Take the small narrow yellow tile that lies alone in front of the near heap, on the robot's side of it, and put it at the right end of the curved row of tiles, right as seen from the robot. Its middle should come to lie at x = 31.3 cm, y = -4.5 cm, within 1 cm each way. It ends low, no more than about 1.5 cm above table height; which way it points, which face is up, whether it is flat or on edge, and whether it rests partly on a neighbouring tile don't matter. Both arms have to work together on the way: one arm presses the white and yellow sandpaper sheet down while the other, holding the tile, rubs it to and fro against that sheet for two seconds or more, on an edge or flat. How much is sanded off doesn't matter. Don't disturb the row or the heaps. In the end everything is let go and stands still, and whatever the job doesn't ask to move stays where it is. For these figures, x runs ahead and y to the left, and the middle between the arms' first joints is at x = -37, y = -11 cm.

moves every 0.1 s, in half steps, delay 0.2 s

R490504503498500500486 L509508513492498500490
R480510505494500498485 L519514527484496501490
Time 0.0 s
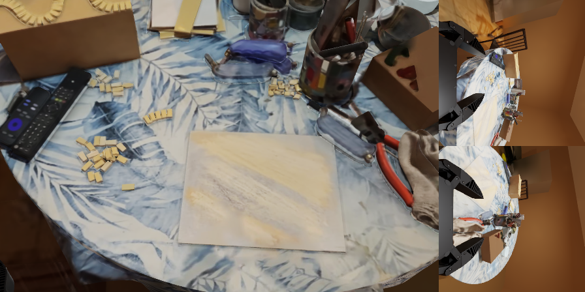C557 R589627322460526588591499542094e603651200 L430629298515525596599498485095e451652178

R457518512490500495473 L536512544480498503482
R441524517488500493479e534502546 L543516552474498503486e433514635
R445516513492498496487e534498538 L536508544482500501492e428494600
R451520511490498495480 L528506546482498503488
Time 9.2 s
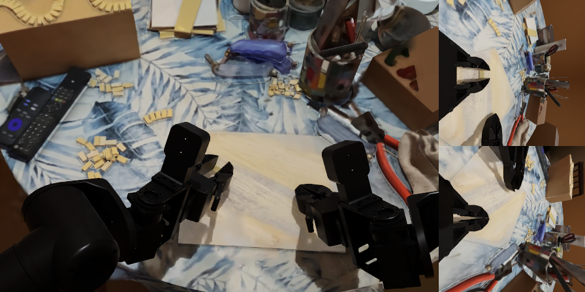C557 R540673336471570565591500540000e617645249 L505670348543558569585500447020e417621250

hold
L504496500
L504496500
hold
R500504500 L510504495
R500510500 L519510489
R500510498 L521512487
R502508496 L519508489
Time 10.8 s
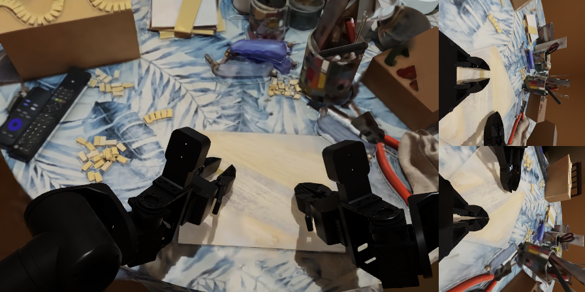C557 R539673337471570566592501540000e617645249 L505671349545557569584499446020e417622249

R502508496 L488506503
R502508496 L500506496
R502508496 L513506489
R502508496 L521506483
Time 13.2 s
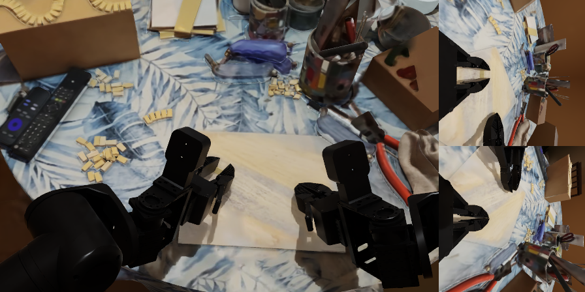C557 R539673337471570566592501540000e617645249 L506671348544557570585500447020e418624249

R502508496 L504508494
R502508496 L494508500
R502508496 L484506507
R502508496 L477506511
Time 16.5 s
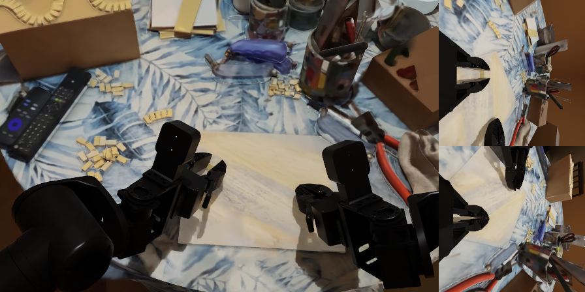C557 R540673336471571565591500540000e617644249 L501671351544559568583501445020e417622250

R510438499 L483452555497528520490
R512440495 L483456563499528518490
R521444491 L479470563499526520490
R525448487 L481476561497528522490
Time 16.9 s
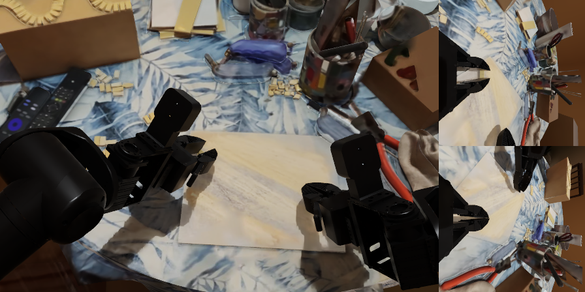C557 R542666333471572563591500541000e618643251 L497667357546569556572508431020e419612258

R525456485 L481482561497528522490
R523464485e538474496 L483484563499528520490e555460549
R517474491e532476498 L481494561497528520490
R510482495 L485500553497524518490
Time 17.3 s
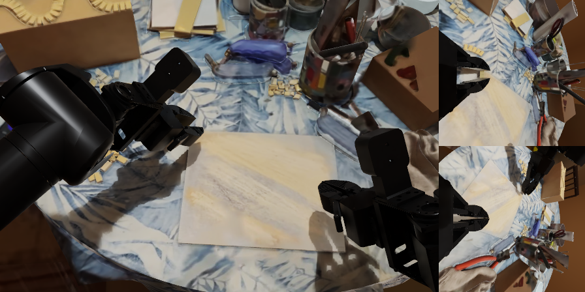C557 R547658330471571564591500541000e622640251 L491666368544578543554515417021e427602269

R502488496 L492496538499516512490
R500490502 L496502528499514510490
R498492502 L499506524497516510490
R498492502 L501506522497516510490
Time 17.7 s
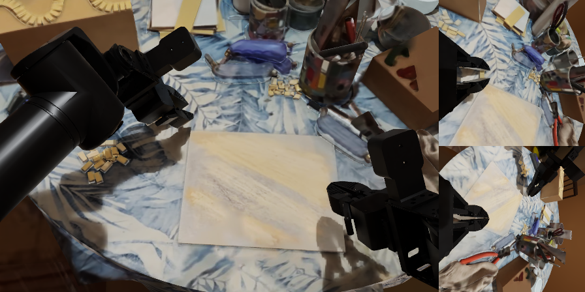C557 R549656328472571564591500541000e626637250 L487668378540585534538518409021e440598276

R498492502e512488505 L499504520500512508490
R498492502e512486505 L503502516502510504490
R498494502 L506502508500508504490
R498496502 L508506502500508504490
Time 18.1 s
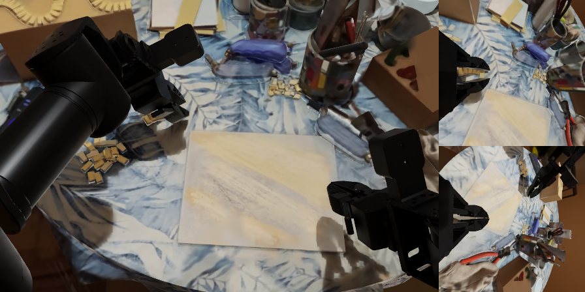C557 R549655328472571564591500540000e627637250 L485670381537588530530519406021e451598280

L512508503500510502490
L512506501500508502490
L512504501
L512504501
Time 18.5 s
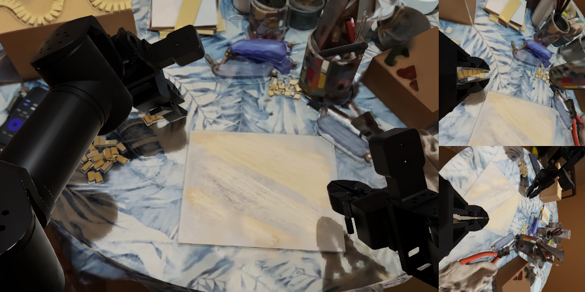C557 R548655328471571565591500540000e627636251 L484672382535589528526519405021e457598281

L514502499
Re508490504 L514498497
Re508492504 L514498497
L514498497
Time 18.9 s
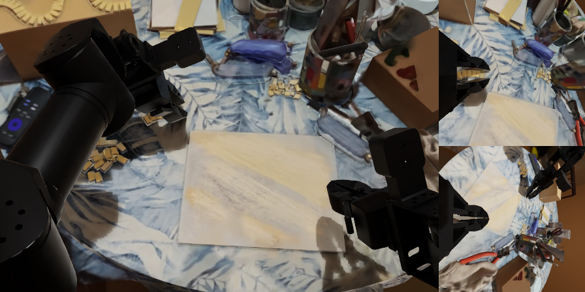C557 R548655328471571565591500540000e628636251 L484673382535590528526519405021e459599281

L514498497
L514498497
L510498499
L506498500
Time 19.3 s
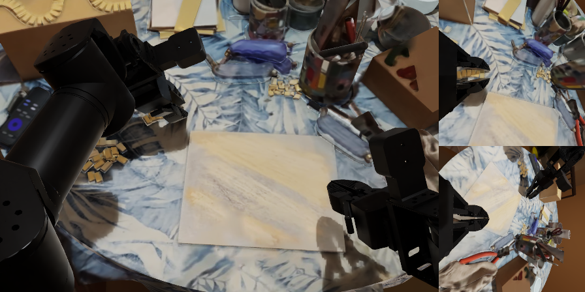C557 R549655328471571565591500540000e628635251 L485673382535590528525519405021e459599281

L504498500
hold
hold
hold
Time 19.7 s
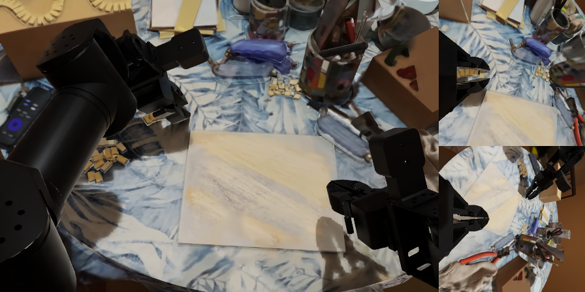C557 R548655328471571565591500540000e628635251 L486673382535589527524519405021e459599281

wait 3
L500500500500500500514
L500500500500500500510
L500500500500500500507
hold
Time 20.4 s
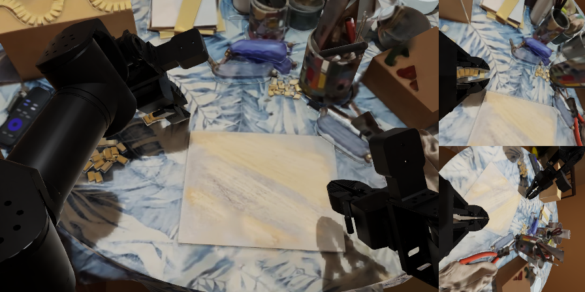C557 R549655328471571565591500540000e629635251 L486673382535589527525519405028e459599281

hold
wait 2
L500488500
L498478500
L488454495
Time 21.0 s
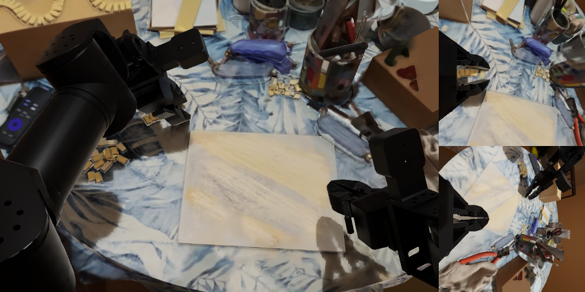C557 R548655328471571565591500540000e629635251 L486673382535590527525519405029e458599281

L483436489
L475426485
L475430479
L477448481
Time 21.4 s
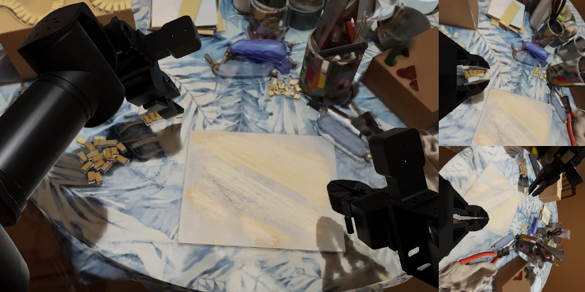C557 R548655328471571565591500540000e629635251 L483664380535590527525518405029e448594279

L483460485
L494480492
L496492500
hold
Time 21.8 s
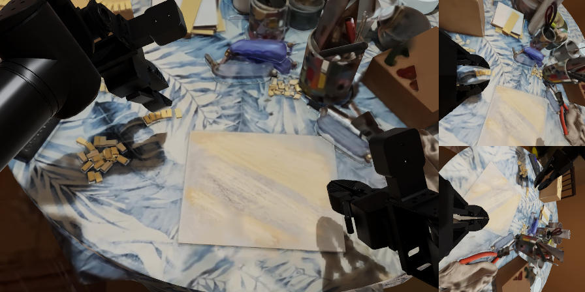C557 R548655328471571565591500540000e629635251 L478655376535589527525519405029e438589277

hold
hold
hold
hold
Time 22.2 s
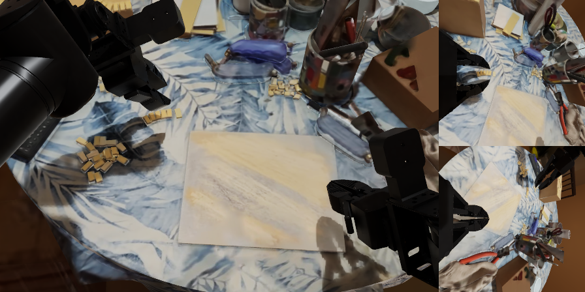C557 R548655328471571565591500540000e629635251 L478654376535589527525519405029e437588276

hold
hold
hold
hold
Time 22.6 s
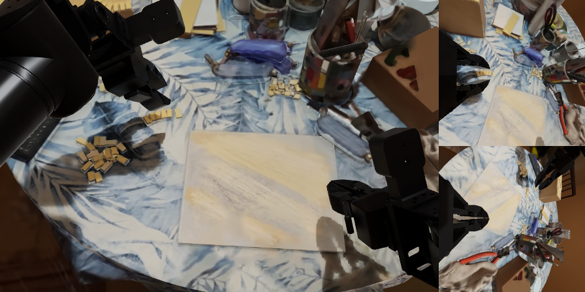C557 R548655328471571565591500540000e629635251 L478654376535589527525519405029e437588276

hold
hold
hold
hold
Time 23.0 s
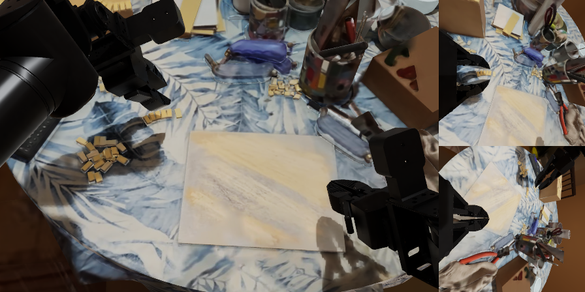C557 R548655328471571565591500540000e629635251 L478654376535589527525519405029e437588276

done
